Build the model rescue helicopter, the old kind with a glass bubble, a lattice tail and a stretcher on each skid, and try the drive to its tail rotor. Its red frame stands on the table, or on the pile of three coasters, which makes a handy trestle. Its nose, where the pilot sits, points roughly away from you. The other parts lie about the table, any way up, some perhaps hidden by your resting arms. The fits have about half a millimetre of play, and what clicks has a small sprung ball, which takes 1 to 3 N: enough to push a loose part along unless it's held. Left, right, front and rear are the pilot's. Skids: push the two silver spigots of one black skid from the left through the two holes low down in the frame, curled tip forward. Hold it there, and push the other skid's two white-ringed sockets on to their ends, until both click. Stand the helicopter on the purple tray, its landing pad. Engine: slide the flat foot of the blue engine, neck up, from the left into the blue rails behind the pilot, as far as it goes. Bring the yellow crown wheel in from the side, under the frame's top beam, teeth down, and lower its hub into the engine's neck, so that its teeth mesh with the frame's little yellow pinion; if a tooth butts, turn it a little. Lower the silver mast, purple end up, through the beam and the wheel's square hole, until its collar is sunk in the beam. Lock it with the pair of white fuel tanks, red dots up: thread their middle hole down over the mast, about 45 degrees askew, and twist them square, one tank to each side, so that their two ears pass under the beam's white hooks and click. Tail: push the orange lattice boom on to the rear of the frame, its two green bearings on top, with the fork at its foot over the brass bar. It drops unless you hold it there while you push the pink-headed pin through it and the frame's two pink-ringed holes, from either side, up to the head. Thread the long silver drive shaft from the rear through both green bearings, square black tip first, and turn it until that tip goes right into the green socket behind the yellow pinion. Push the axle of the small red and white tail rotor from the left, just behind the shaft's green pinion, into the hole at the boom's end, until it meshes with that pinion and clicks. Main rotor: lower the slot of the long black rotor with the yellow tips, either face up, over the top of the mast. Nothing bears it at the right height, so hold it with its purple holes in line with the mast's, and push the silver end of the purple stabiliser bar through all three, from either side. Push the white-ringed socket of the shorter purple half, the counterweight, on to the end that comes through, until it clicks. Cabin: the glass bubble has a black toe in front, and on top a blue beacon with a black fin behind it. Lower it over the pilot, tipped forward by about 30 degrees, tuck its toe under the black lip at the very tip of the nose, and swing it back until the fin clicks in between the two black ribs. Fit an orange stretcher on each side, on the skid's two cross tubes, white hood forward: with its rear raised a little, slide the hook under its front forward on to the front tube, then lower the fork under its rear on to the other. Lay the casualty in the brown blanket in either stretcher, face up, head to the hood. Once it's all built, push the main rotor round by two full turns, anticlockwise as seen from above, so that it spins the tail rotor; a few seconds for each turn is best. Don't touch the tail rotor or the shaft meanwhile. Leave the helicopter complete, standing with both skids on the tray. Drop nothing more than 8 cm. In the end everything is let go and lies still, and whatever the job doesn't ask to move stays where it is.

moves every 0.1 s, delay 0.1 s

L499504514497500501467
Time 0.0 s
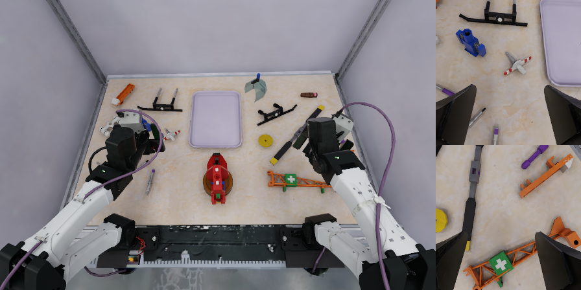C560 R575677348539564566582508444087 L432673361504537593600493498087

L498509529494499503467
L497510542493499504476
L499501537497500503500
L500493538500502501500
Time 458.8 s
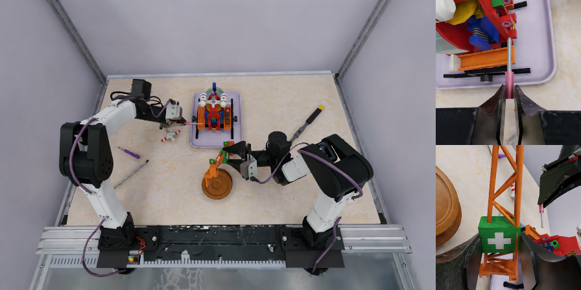C560 R497691348400510499492420559044 L461688383587549512496531405011

R485489505534487510490
R485489505534487510490
R486491504534487510490
R486493503533486510490
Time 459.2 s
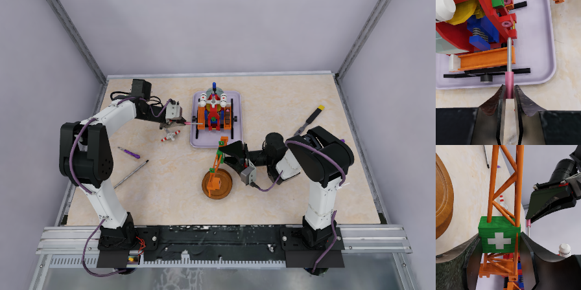C560 R493691349401504491493406534044 L461688383587549512496531405011

R484499503526487508490
R483504503518489505490
R484506502512491503490
R489506504510494503490
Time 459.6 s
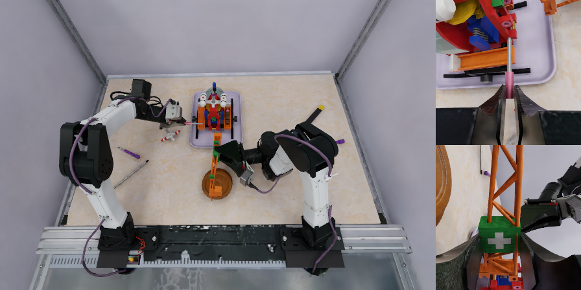C560 R489692350402501481497401512044 L461688383587549512496531405011

R493508507508496504490
R497508507506497503490
R498503509505498503490
R499498510504498502490
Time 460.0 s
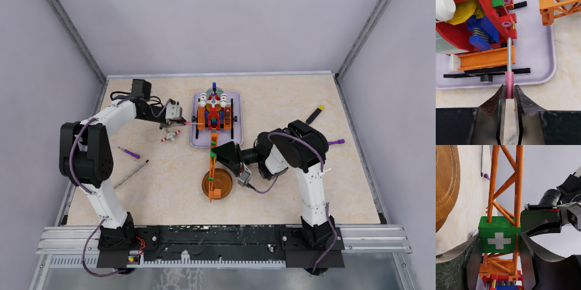C560 R487695350402500478498400506044 L461688383587549512496531405011

R499496514504499502490
R500500514
R500503514502500501490
R502504513
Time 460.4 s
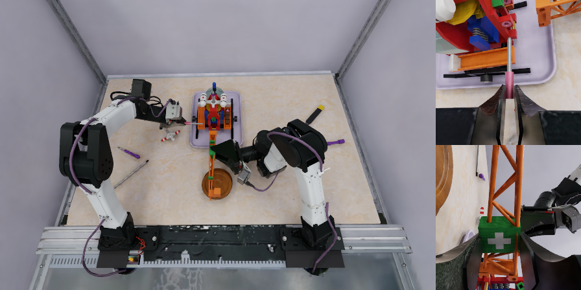C560 R486693352403499476501400501044 L461688383587549512496531405011

R502504511
R503502509
R502502508
R502502508
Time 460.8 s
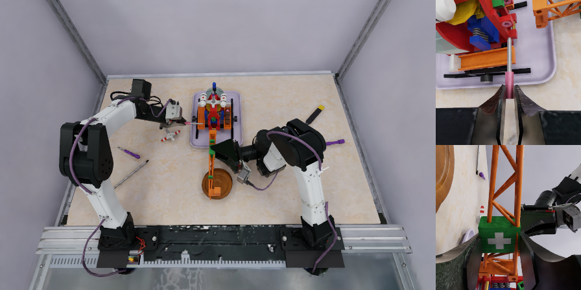C560 R486694353403499476501400501044 L461688383587549512496531405011

R502502509
R502502508
R501502504
hold
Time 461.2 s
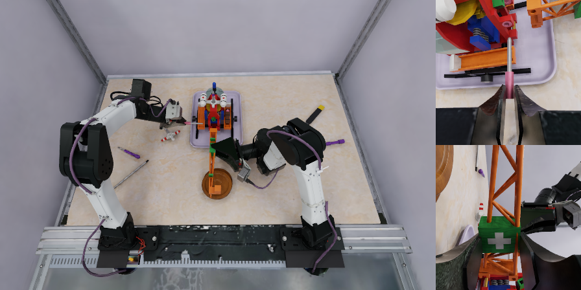C560 R486694355403499477501400500044 L461688383587549512496531405011

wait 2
R500500504
R500500507
R500500509
R501501510
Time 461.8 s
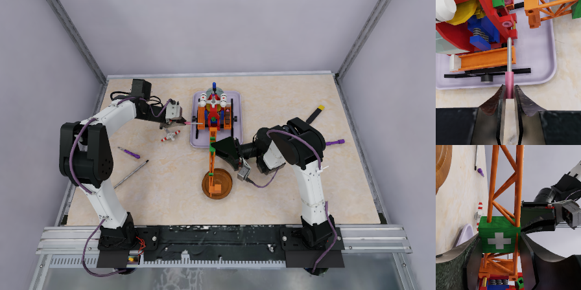C560 R486694356403499476502400499044 L461688383587549512496531405011

R501502509497500499490
R501502509497500499490
R501503507497500499490
R501503505496500498490
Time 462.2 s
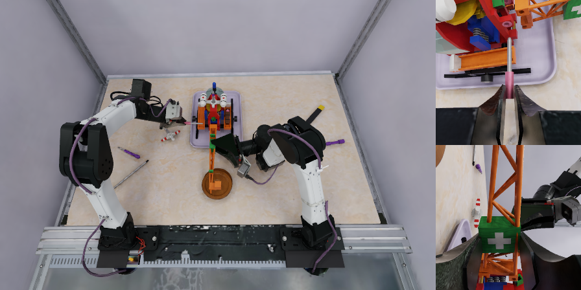C560 R486693359403498476502400497044 L461688383587549512496531405011

R501503502496500498490
R501503501497500499490
hold
hold
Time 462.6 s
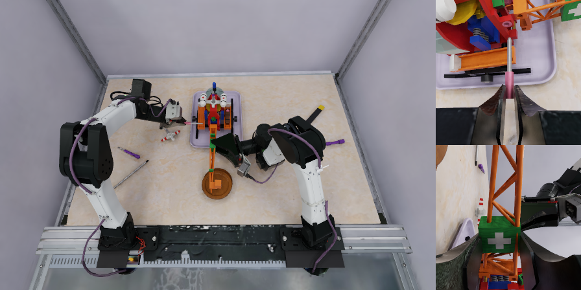C560 R486694359403499476501400500044 L461688383587549512496531405011

R501499502
hold
hold
hold
hold
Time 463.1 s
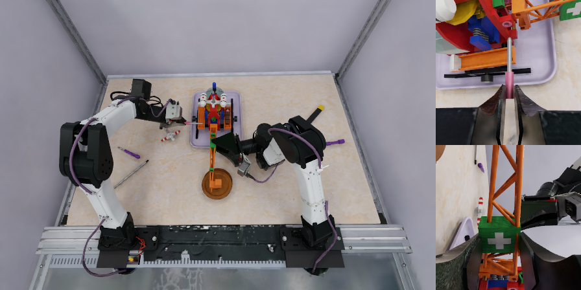C560 R486694360403499476501400500044 L461688383587549512496531405011

hold
hold
R500500501
R500500503
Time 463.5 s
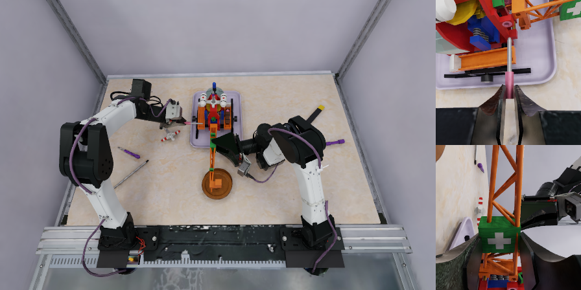C560 R486694360403499476501400500044 L461688383587549512496531405011

R500500504
R500500505
R500501503
R500501502
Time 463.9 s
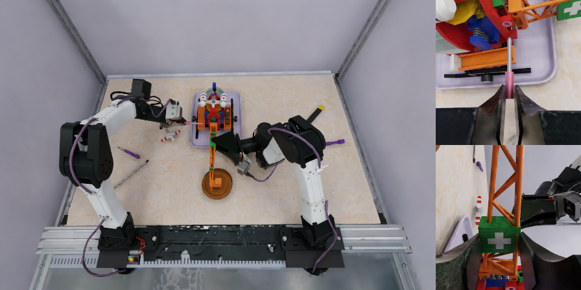C560 R486693361403498476502400499044 L461688383587549512496531405011

R500502501
R500502501
R500503501
R500503500
R500503500
R500502500
hold
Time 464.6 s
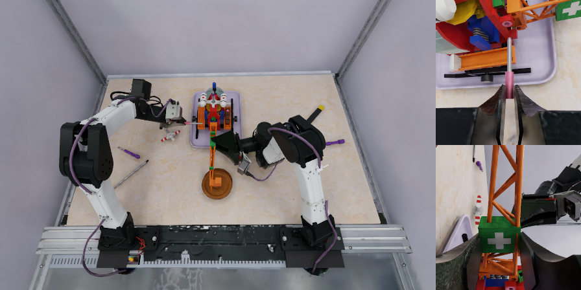C560 R486693361403498476502400499044 L461688383587549512496531405011

hold
hold
hold
hold
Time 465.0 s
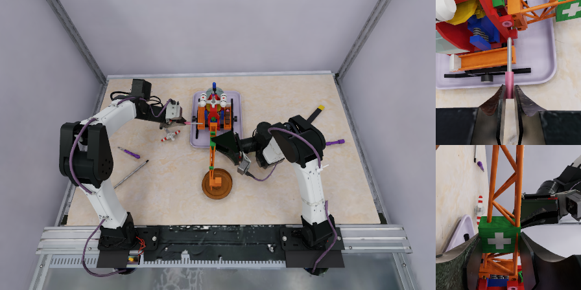C560 R486694361403499476501400501044 L461688383587549512496531405011

R500500502
R500500503
R500500505
R500499506
R500500504
R500500503
hold
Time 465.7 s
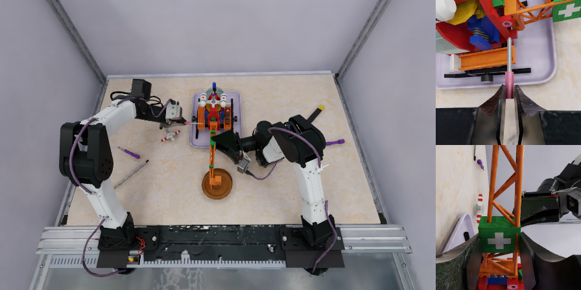C560 R486694362403499476501400501044 L461688383587549512496531405011

hold
R500500502
R500500503
R500499504
R500499504
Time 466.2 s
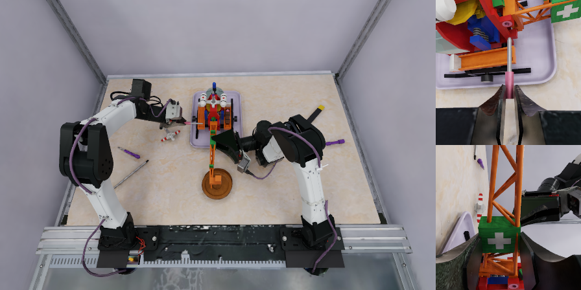C560 R486694363403499476501400501044 L461688383587549512496531405011

R500499503
hold
hold
hold
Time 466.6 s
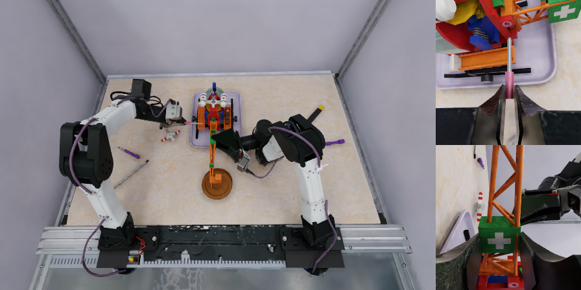C560 R486694364403499476501400501044 L461688383587549512496531405011

hold
L503500501500499499490
L506500501
L508500501
L509501500
L511502497
L513503496
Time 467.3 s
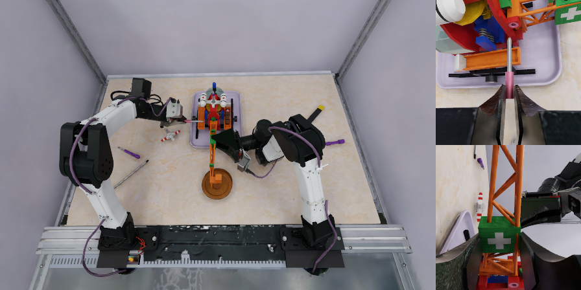C560 R486694364403499476501400501044 L462688385587548515498533405011

L510503496
L506504495
L504505495
L503505495
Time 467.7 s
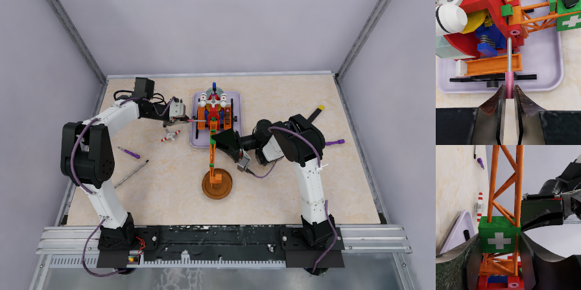C560 R486694364403499476501400501044 L464687385587548515498533406011

L503505494
L503505494
L503504494
L502502496
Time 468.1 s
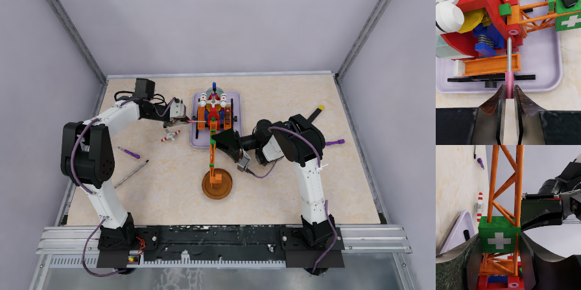C560 R486694364403499476501400501044 L464689384587548514498531405011

hold
hold
hold
hold
